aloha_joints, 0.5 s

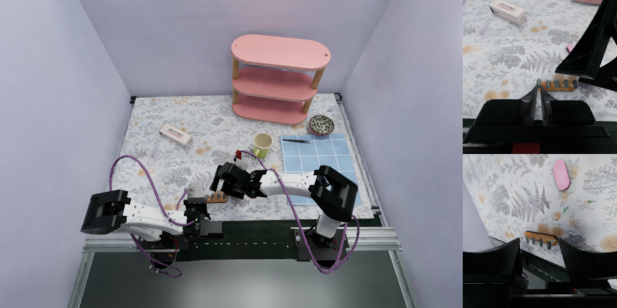R joints 64 99 58 -11 10 73, 187 82 54, 43 46 -78, -8 -84 -54, 88. L joints -90 69 26 -50 -68 -92, 146 166 64, 93 2 -36, 2 -100 0, 6. Camera -177 29 949, 51 1 -86, 0 -100 -1
[-1.565, 1.198, 0.457, -0.872, -1.195, -1.612, 0.07, 1.117, 1.731, 1.015, -0.195, 0.182, 1.266, 0.96]

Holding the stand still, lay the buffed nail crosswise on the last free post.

[-1.560, 1.244, 0.422, -0.786, -1.212, -1.602, 0.02, 1.116, 1.728, 1.013, -0.168, 0.122, 1.261, 0.96]
